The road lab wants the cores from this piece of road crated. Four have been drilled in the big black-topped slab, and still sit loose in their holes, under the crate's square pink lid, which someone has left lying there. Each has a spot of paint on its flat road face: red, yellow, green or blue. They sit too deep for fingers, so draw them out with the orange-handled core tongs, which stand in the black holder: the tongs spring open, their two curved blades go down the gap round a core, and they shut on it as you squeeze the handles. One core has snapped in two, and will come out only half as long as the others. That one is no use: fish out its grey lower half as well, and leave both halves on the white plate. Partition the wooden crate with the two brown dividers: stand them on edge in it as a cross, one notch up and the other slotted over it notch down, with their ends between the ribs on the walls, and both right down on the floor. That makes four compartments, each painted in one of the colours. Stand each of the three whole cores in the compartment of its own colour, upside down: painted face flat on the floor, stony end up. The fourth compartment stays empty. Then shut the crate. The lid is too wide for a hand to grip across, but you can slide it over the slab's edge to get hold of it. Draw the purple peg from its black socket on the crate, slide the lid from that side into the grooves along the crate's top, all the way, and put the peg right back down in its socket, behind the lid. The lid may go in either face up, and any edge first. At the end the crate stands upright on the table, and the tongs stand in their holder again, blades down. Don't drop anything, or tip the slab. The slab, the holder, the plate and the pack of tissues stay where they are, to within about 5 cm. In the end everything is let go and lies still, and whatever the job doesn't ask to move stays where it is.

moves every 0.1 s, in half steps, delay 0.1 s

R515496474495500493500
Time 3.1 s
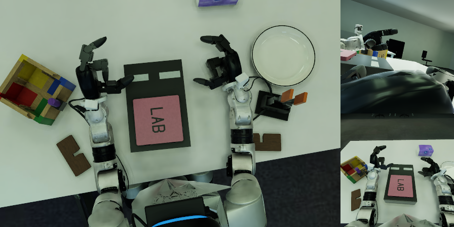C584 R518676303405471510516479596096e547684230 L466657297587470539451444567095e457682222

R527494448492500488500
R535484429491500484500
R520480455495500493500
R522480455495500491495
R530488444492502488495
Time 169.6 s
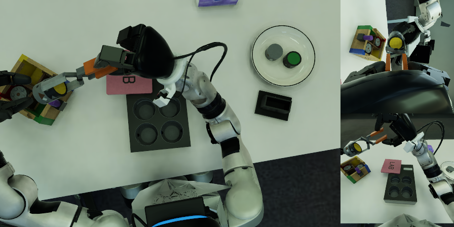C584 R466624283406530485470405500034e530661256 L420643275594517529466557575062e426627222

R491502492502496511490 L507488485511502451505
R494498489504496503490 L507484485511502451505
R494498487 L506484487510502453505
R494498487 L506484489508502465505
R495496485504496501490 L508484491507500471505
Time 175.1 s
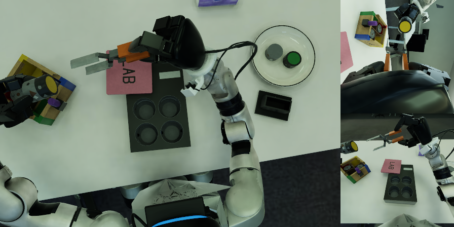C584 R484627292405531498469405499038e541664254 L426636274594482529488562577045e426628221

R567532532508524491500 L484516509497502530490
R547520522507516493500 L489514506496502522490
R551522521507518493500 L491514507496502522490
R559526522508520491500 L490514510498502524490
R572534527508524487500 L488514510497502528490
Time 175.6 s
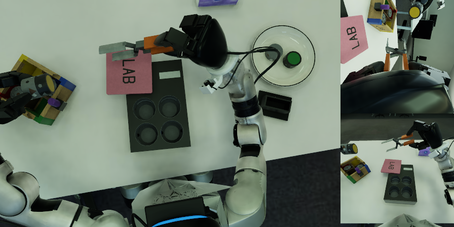C584 R497634297408537514463407500038e549665251 L424638275596499528478560577045e427627223

R552520517508516491500 L490512508498502522490
R554522514508516489500 L490512508496502522490
R565524513510520488500 L488514508498502526490
R578530516511524486500 L486516510497504530490
R555520512508516489500 L491514507498502522490
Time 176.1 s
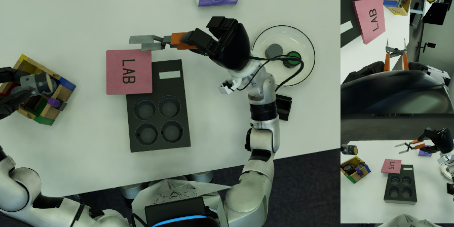C584 R511640301415543529454411499038e557665247 L422640277595517526469556577045e428626225

R557518508508516489500 L490512508498502522490
R568522506509518485500 L488512508498504526490
R584526507509522481500 L486514512496504532490
R558516504506516487500 L488512508498504524490
R559514500506516487500 L488512508498504522490
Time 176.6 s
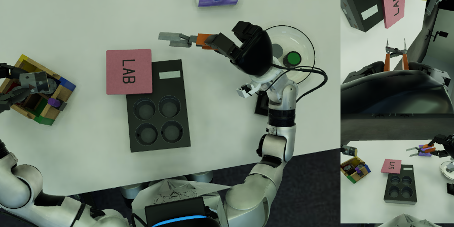C584 R523644302423550540446416500038e563664243 L420641279592531524463551578045e429625227

R570516496507516483500 L488512510498504526490
R584520494510520479500 L488514512497506530490
R558512496506514487500 L490512508498504522490
R558508492507514485500 L490512508498504524490
R569508488505516481500 L488512508497504528490
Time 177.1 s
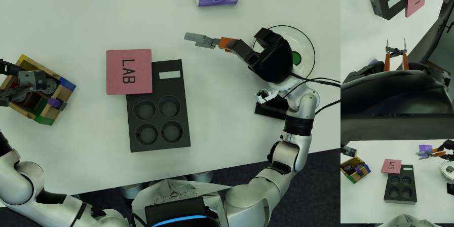C584 R536648300434556551436423501038e570662237 L418644281586547521457544579045e430625228

R584512484506518477500 L484514509496506532490
R585506478504518474500 L486514512498508532490
R586502474505518472500 L485514514498508534490
R580500473502516474500 L486512512498508532490
R578494469501514474500 L483514513498508534490
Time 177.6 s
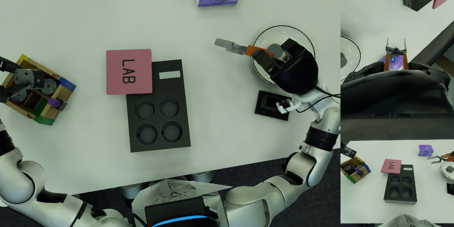C584 R554651295453566559422438508038e576656230 L414646283575565516452535581045e431625229

R580490463497514471500 L483514513498510536490
R569488467497512473500 L485514514496510532490
R563482462493510472500 L485516514496512534490
R566478457487510467500 L483518515497512538490
R551482466490508476500 L484514509498508532490
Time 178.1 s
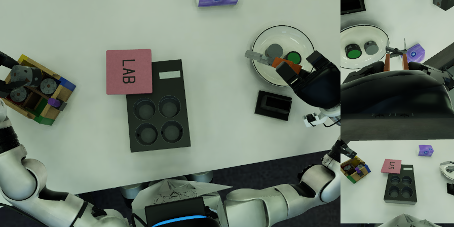C584 R568649287474578557411458517038e580647224 L411649286558581511452523584045e431626230

R542478467486504477500 L484516511496510534490
R541478462478504474500 L480516513497512538490
R538478458467502470500 L475520516496514544490
R525484460464500475500 L477520518496518546490
R514496468457500478500 L475520518496516546490
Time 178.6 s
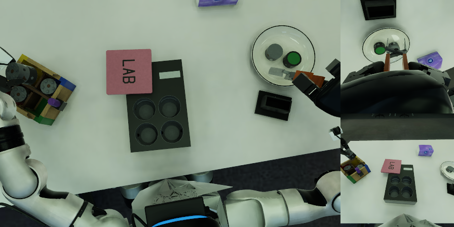C584 R575643279490590543404480520038e579632223 L408652289535593505456512589045e431627230

R505508472454498482500 L477520518496518546490
R496514485463498490500 L481524517495516540490
R493510495476498496500 L485524516496512532490
R496506499486500498500 L490518512496508522490
R500506500492500497500e498504512 L493516507498506514490
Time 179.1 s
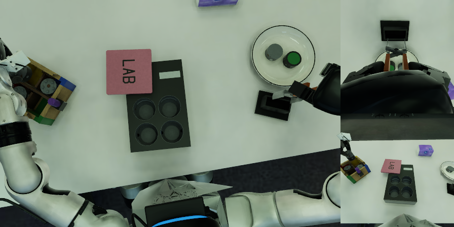C584 R574646275498598517402494520038e572618226 L404657291513599500463505593045e431629231

R504510501495502495500e506510503 L493514505500504510490
R506510503497502493500 L491516503501502508490
R504510503497502493500 L491514503501500506490
R504514501496502497500 L491514503501498506490
R502512502 L493510503
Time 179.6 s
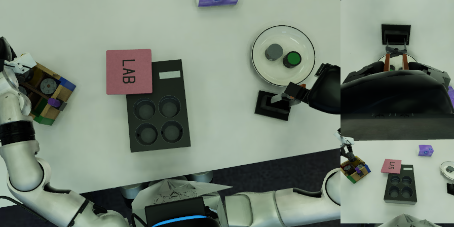C584 R573649274499599513402497519038e572619227 L404661292508600499466504594045e431631232

R503506505 L495506503
R505502505 L497502504
R505500505
R505498505
R505498505
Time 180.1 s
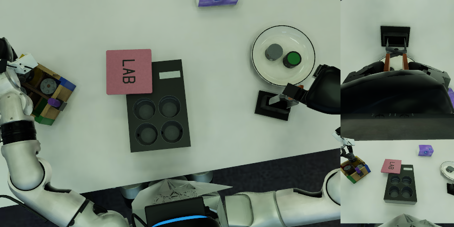C584 R573650274498599512402496519038e573620227 L404662293507600499466503594045e431632232

R506498503
R504496503
hold
hold
hold
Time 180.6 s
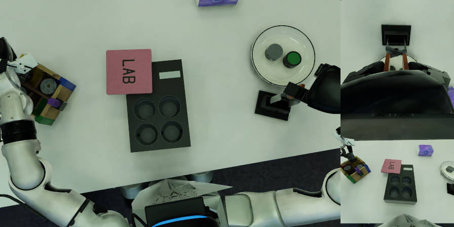C584 R573649275499599513402497520038e572619227 L403662293506600499465503594045e431632232

hold
L499510504498502498490
L499520508
L499524508
L499520508501500496490
L501520506
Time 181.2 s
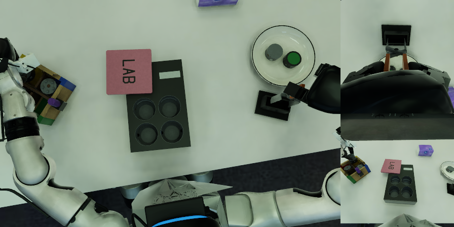C584 R573649275499599513402497520038e572619227 L403666294506600497466505594045e432634234

L502518502
L500520498506500499490
L504520499510500500490
L505518495516500503490
L507512497520500503490
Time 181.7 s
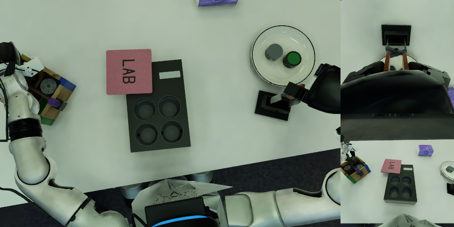C584 R573649275499599513402497520038e572619227 L402672293505600501466500594045e431637232

L509510497520500503490
L509508497520500503490
L507506497522500504490
L507506495522502504490
L505502497516500501490
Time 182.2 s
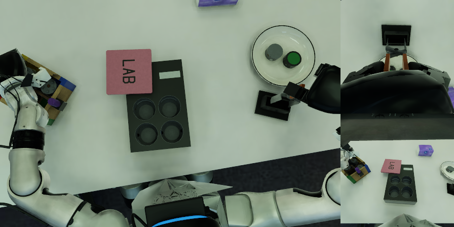C584 R573649275499599513402497520038e572619227 L403675292501599515467486593045e427638227

L504496501510500500490
L500494500
L500492500
L500494500
L498494500
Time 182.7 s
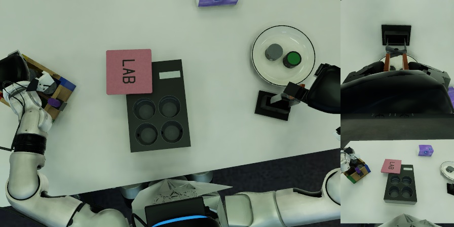C584 R573649275499599513402497520038e572619227 L404675292500598519467482593045e426639225

L500496500
hold
hold
hold
hold
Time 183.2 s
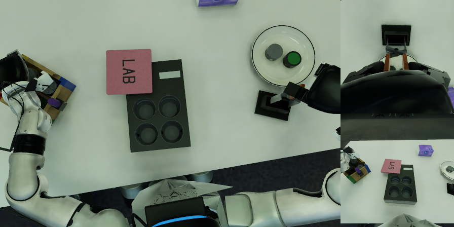C584 R573649275499599513402497520038e572619227 L404675292501598519467482592045e426639225

L498500500500500500514
L500500500500500500514
L500498500500500500510
L500500500498500500508
L500500500498500500507
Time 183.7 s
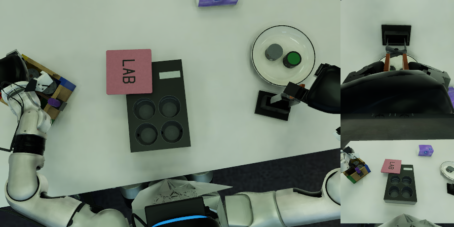C584 R573649275499599513402497520038e572619227 L404675292501598520466482592048e426639225

L500500500498500500506
L502502502500500500505
L505482497501502496505
L505462493499504492505
R498502500498502498500 L513460484499508484500
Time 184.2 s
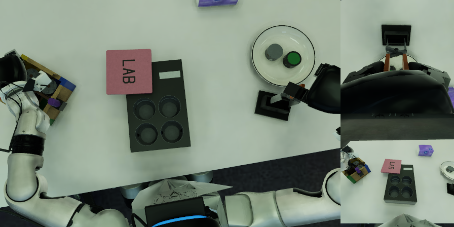C584 R573649275499599513402497520038e573620227 L403671291502598519466482592049e425637223

R498504500 L518468477498510475500
R492506497500500498500 L524478468498514465500
R493510495498502498500 L531482465499518459500
R492508497 L533484463500520455496
R496508497 L535486461500522455500
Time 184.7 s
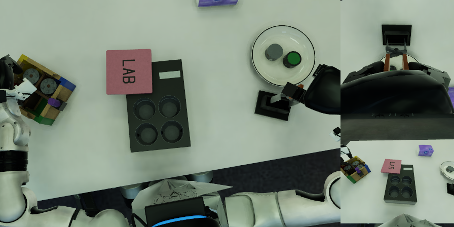C584 R572650274502599513402499522038e574621225 L406666283526595516471492595049e423633216

R500516498 L535486461500520455500
R500526498 L531486463499518457500
R498522500 L523488476501514470500
R498520502 L522492479502512474500
R498520502 L520496481500510476500
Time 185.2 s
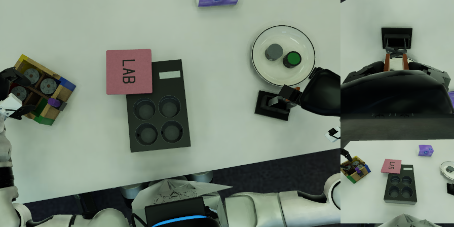C584 R573654274502599511402499522038e576624224 L412664276551585511481499598049e422631210

R498520502 L520496481500508476500
R498516502 L519498487501506482500
R498514502 L516502493502502488500
R498512502 L517506495502502490500
R498512502 L515508496502502490500
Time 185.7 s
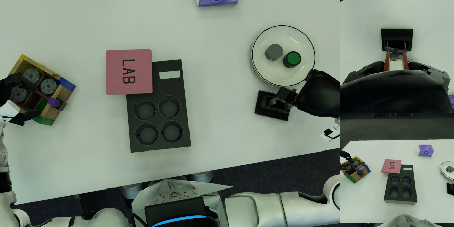C584 R573658274502599511402499522038e578626223 L415665273561579508486501599049e422631208

R498512502 L513510494501502492500
R498508502 L511508496501502494500
R498504502 L507504497
hold
hold
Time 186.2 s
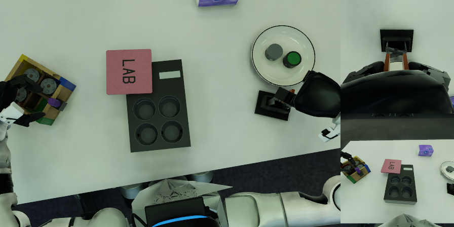C584 R573660274502599511402499522038e578627222 L417666273563578507487501599049e422631207

hold
R498500502502498498525
R498500500502498500525
R500500500502500500519
R502500500500500498513
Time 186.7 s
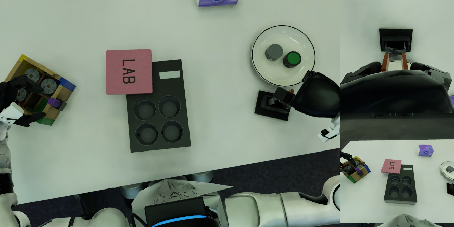C584 R572660274501599512402499521053e578628222 L417666272564577507487502599049e422631207

R500500500498500498509
R498500500498500500507
R500502500500500500506
R498500500502500502506
R500500500500500500505
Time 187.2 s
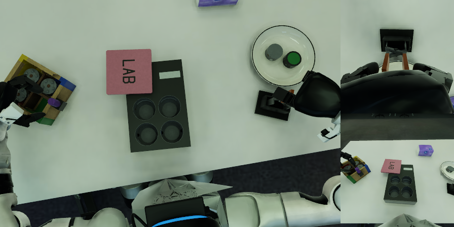C584 R572660274502599512402499521057e578627222 L417666272564577507487502599049e422631207

R501476496498500500505
R499458494498500500505
R501464494500502502505
R499466494 L508508501
R499466494 L512514502
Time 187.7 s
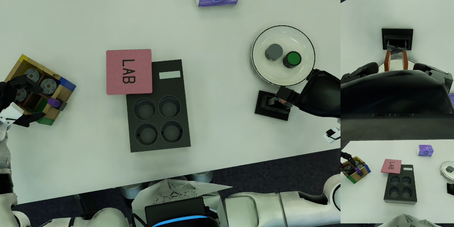C584 R572654273502599511402500522058e577625223 L417666272564577508487501599049e422631207

R499466494 L516518503
R501474494498502500500 L514516500
R503486496 L510512500
R502494498 L510512500
R504500499 L508514501
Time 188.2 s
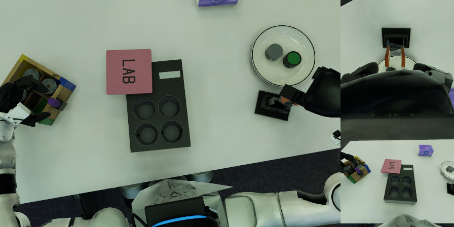C584 R572649273502599511402499522058e575622224 L419668273564577508487501599049e422631207

R504500499 L512518500
R504500499 L514518502
L516518503
L512514502
L508510499498500498460
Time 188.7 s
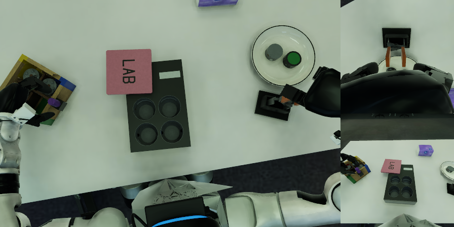C584 R572648272502599511403499522058e575621224 L421670273563577508486501599049e422632207

L506508499498500498460
L506506501498502500472
L504506501498502500488
L504506501498502500492
L504504501498500500493
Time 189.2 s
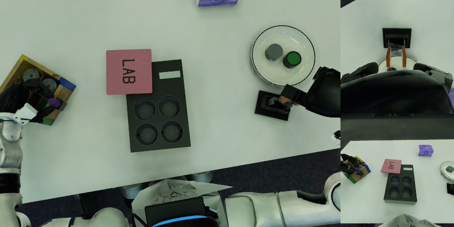C584 R572649272502599511403499522058e575621224 L421671273564576509486501599018e422632207

L502504498498500500493
L502506498
L502504498
L502504498
L502504498
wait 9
R476484510507492509500 L502490500
R454468518515484519500 L502476500
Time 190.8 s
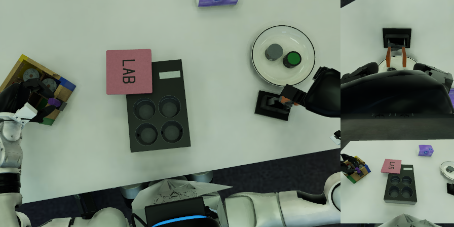C584 R572648272502599511402499522058e575621224 L421671273564576509486501599018e422632207

R456468519515486519500 L502474498
R450464518518484523496 L506464499506506501490
R442460516520480528500 L511458498512510502490
R435458509521476532500 L523454496520516501490
R437458503521474532500 L533454496526520502490
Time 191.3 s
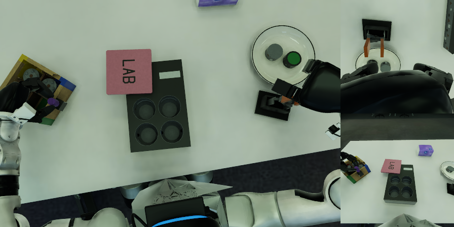C584 R562642276485597521402483509058e573620225 L423667273564577507489500599018e422630205

R440462494520474534500 L543458495534524502490
R446466486518474536500 L547462496536526502490
R449470477516474537493 L550462494538528503490
R450474473514472537493 L550464492540528503490
R451478467510472536492 L548468490540528505490
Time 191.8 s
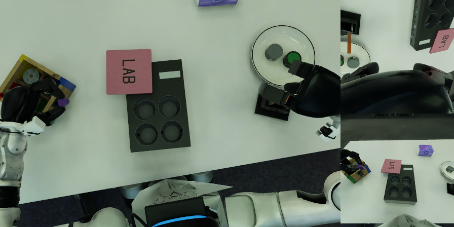C584 R549635273455585527411457486054e576623224 L434660271565575513509475596018e423628201

R452480463508472536495 L548470490538528505490
R455484458505474539494 L548470490538530505490
R455488456501474539495 L546470490538528505490
R455492456499474538494 L546472490538528505490
R455494456495476538500 L547474488538528505490
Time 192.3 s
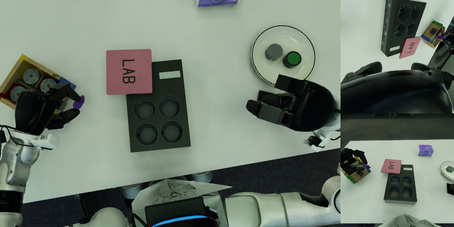C584 R540633265429569518430436470047e579631221 L445655269567572519530451582018e423627199

R458500460491478539500 L547476488536528504490
R460504463489480541500 L549480488536528504490
R461508469485482540500 L548480490536528504490
R460512473483484540500 L548480490536528504490
R460516483479486539500 L548478490538528505490
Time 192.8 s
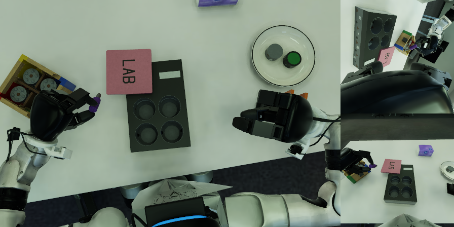C584 R532635258413549503452418468045e581637219 L454652267569568523544435561018e422628200

R459520491477486539500 L548478490538528503490
R459528503475488536500e497562528 L549478488538530503490
R459540511469490535500e495596532 L549478488538530505490
R458542519465490537500 L549480488538528505490
R453538524468488531500 L548480490538528505490
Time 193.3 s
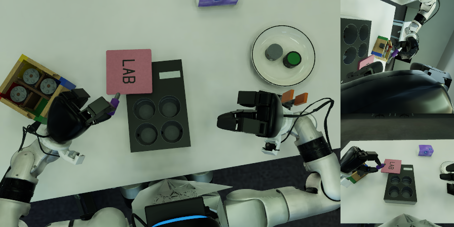C584 R522640259402518487485403479045e580648225 L466649264574563525557423528018e422632205

R469524517478492521500 L546482492538526505490
R484512507488496508500 L546482492538526505490
R494502497 L546484490538526503490
R496496497 L546484490538528503490
R497494495 L546486490540528505490
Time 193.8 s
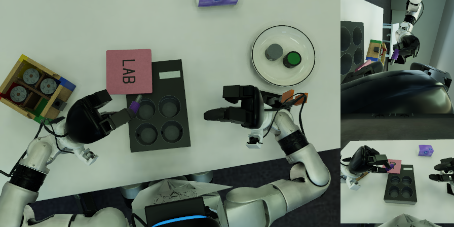C584 R518644261402510485492401488045e577656229 L476647262578558524561420498018e422635211

R497494495 L544486491540526505490
R497494495 L544486493538524503490e508528536
R498496498 L544488493538524503490e512530539
L544486493538526503490
L542488493540526505490
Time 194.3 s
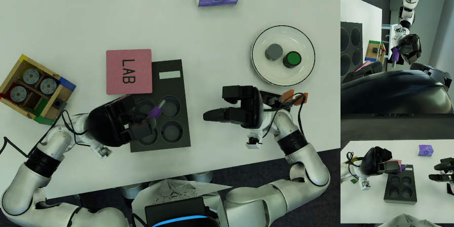C584 R518643261402509484493401488045e577656229 L488645260582553521557428461018e424642221

L542490493538526505490
L542492493538526505490
L540494493534524502490
L534494494530520503490
L527494497524516502490
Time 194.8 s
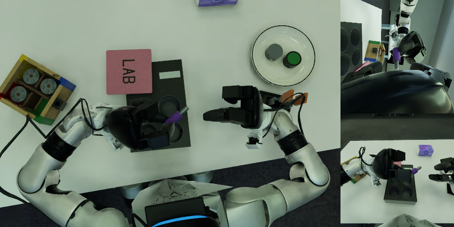C584 R518643261402508484493401488045e577656229 L497645258585550518549441435018e429644229

L516494499516508501490
L513496498512508500490
L513494498512508500490
L516494499514510500490
L514494498514508500490
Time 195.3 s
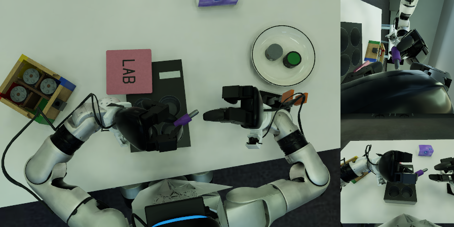C584 R518643261402508484493401488045e577656229 L502645257585549516543450424018e432645234

L515494496514508500490
L513494498513508498490
L508492499508506499490
L504492501
L500492500
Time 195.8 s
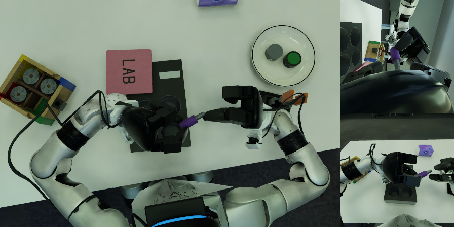C584 R518643261402508484493401488045e577656229 L504645257586549515539456419018e434645236

L500494500
L500494500
L500494498
L500494498
L500496500
L500496500
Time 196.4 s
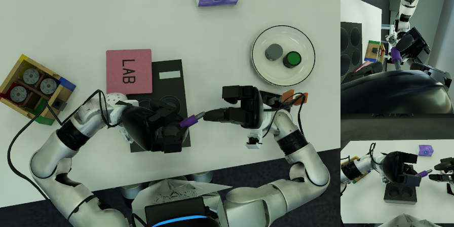C584 R518643261402508484493401488045e577656229 L505645257586549515539456419018e434644236

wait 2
R489500496501502494500
R479502494504502490500
R473502493506502489500
R474504496506502491500
R478506496504502490500
